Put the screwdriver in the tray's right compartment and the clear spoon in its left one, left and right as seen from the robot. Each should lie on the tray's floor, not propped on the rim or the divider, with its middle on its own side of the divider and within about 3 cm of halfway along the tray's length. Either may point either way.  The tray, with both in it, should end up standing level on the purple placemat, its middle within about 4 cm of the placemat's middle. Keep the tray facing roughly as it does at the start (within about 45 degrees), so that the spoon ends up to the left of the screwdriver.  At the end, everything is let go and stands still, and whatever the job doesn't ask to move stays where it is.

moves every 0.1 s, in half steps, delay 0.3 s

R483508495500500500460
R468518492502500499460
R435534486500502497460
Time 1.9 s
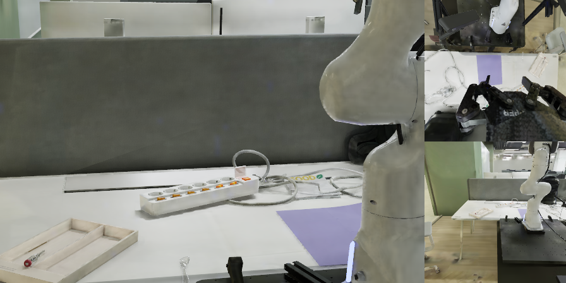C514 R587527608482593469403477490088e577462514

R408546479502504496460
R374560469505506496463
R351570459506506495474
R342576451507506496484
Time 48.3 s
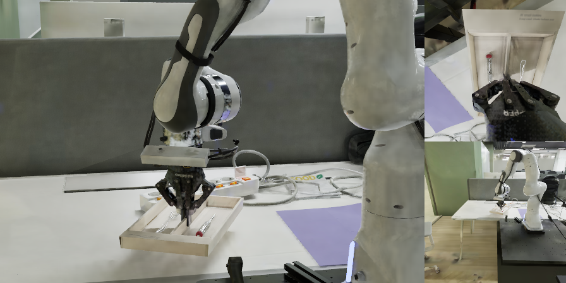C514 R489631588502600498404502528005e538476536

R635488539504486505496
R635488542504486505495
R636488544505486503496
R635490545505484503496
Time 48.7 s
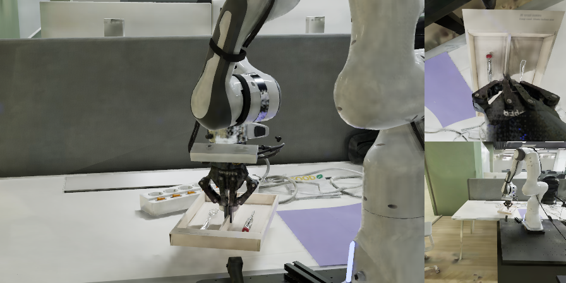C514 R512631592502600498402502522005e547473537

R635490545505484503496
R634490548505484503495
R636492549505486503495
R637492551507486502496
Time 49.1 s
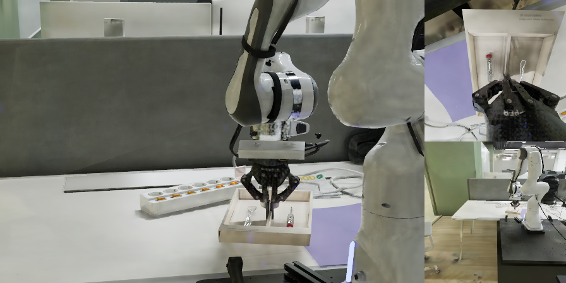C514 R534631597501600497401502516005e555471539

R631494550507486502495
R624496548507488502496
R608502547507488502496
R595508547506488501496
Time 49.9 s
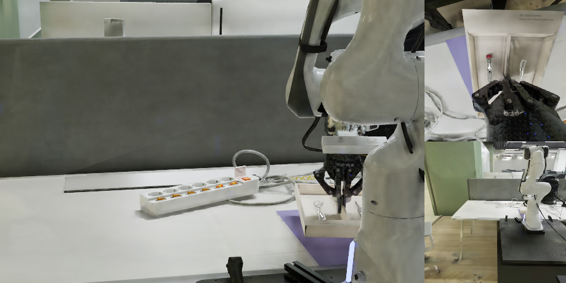C514 R573630603500600498400500505005e569470542

R505534537
R499524537
R499516537
R499510537
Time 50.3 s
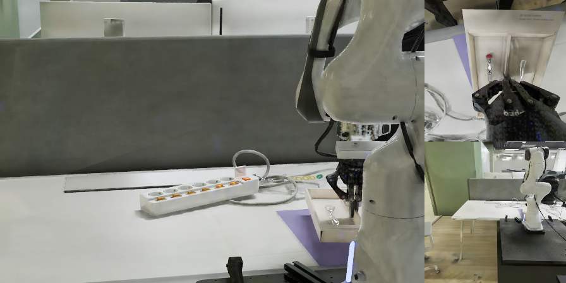C514 R579634604500600498400500503005e570472545

R501508536
R501508530
R502508519
R500508510
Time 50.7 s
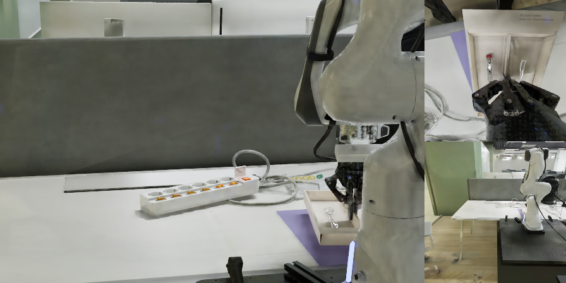C514 R579635606500600499400500502005e570474548

R500504503
hold
R499496498
R500496497
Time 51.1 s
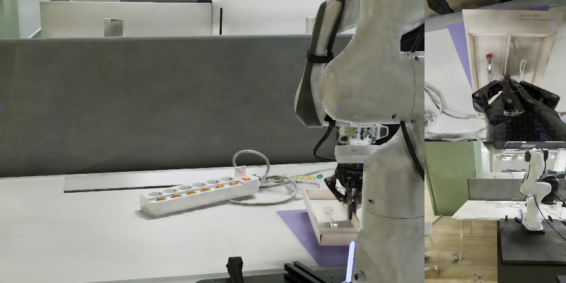C514 R579636609500600500400500501005e571475550

R500496497
R500496497
R500496497
R500496497
R500496497
R500496497
R500504497
R500512497
R500520497
R500528497
R499532496
R500532497
R499530498
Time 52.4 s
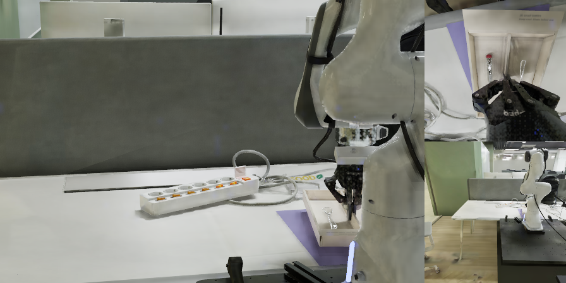C514 R579637609500600500400500501005e571476551

R500528500
R500522503
R501518504
R499514506
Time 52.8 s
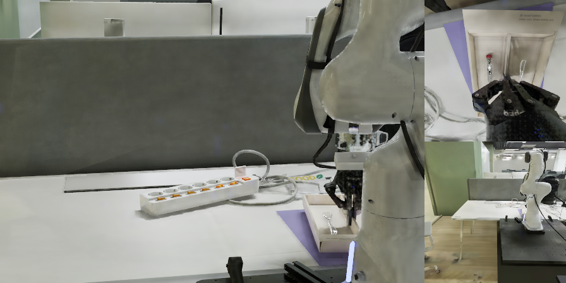C514 R579640608500600500400500501005e571477553

R499512506
R499512506
R499512506
R499512506
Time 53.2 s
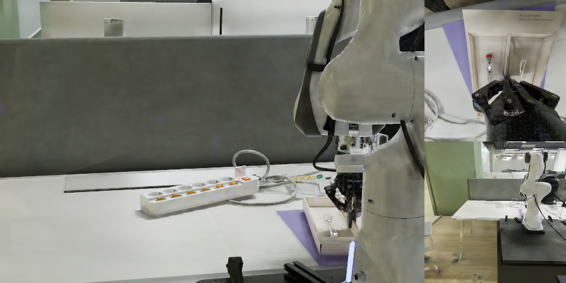C514 R579641608500600500400500501005e571478554

R501510504
R500506503
hold
hold
hold
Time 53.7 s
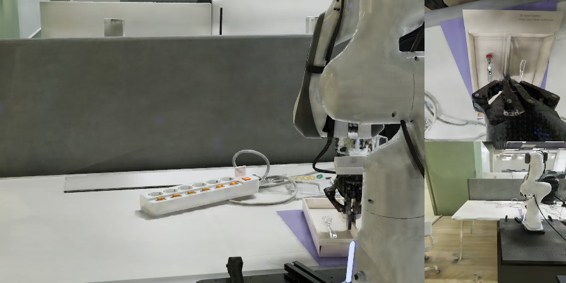C514 R579642609500600500400500501005e571479555

hold
R500498500500500500526
R500498500500500500526
R500498500500500500523
R500498497500500500513
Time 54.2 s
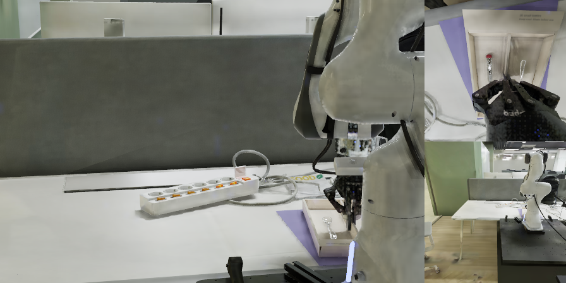C514 R579642609500600500400500501006e571479556

hold
hold
hold
hold
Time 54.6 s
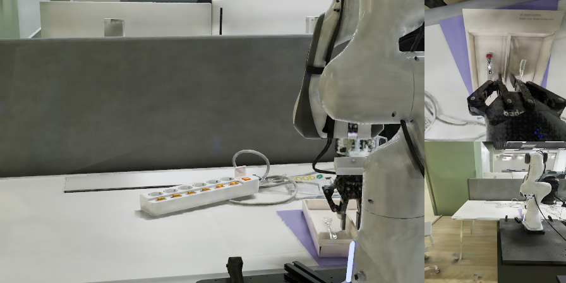C514 R579642609500600500400500501031e571479555

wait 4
R500484497
R500468497
R500438497
R501410494
R501380492
R498358488
R495360484
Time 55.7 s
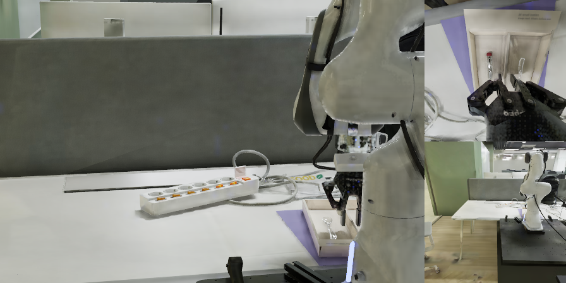C514 R579639610500600501400500501030e572477552

R495370481
R495400478
R496424480496504498500
R498456481496504498500
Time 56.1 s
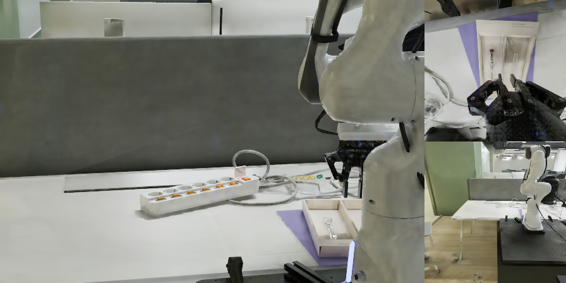C514 R580622612499600501400499500030e572469538

R499478486496504495500
R500492487496504495500
R501498489496504495500
R501498492496504495500
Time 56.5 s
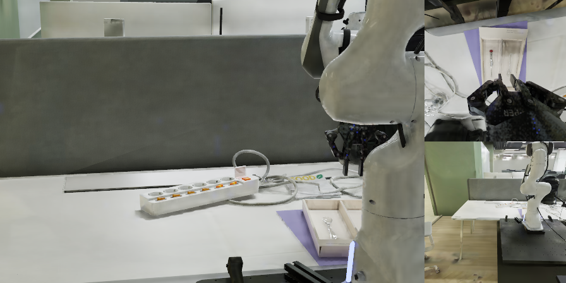C514 R579610610498600502400498500030e573464526

R502496493496504495500
R501496494
R500496497
R500496500
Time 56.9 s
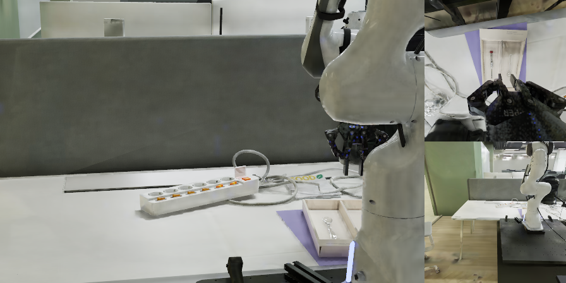C514 R579610609499600501400499500030e573464525

hold
hold
hold
hold
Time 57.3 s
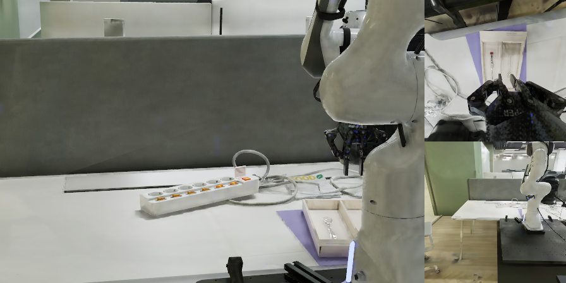C514 R579610609500600500400500502030e573464525

hold
hold
hold
hold
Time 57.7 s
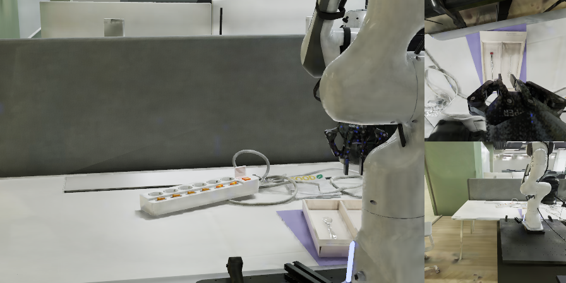C514 R579610609500600500400500502030e573464524

hold
hold
hold
hold
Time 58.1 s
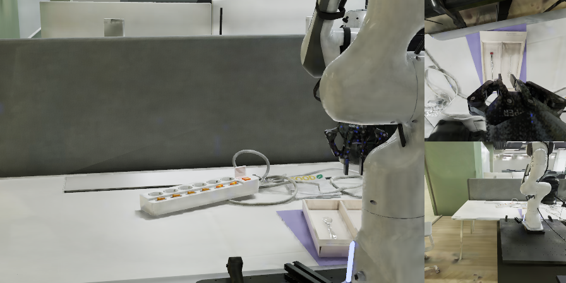C514 R579610609500600500400500502030e573464524

hold
hold
hold
hold
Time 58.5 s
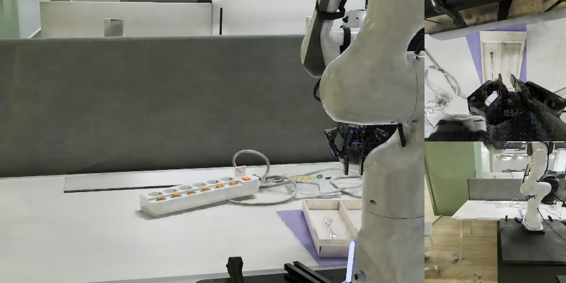C514 R579610609500600500400500502030e573464524

done
